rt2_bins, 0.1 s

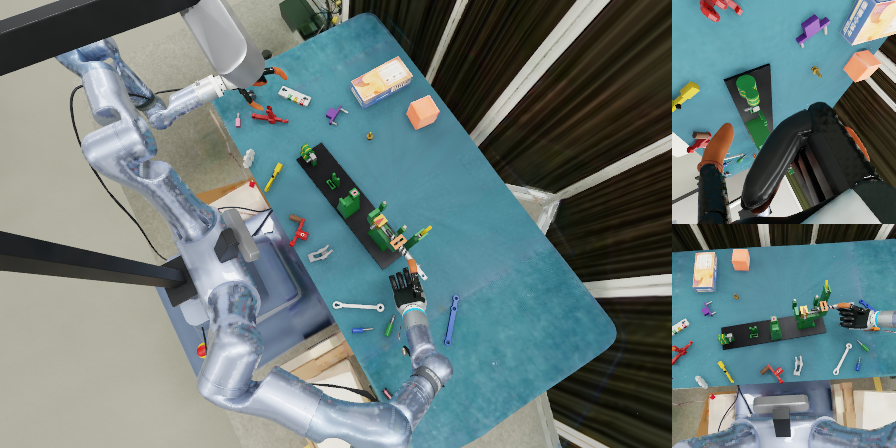R 430 -223 159, 76 61 22, 23 6 -97, 18, tips -35 95 111, -58 112 138, -43 77 79, -57 76 66, -73 78 56. L 331 386 200, 46 -63 -63, 87 16 47, 101, tips 20 67 139, 30 160 140, 30 83 80, 44 81 69, 59 84 56. Camera 197 -224 1051, 12 20 -97, 87 -50 0

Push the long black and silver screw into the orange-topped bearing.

0 128 131 128 128 128 128 255 128 128 128 128 128 128 128 128 128 128 128 128 128 128 128 128 128 128 128 128 128 0 128 128 128 128 128 128 128 128 128 128 128 128 128 128 128
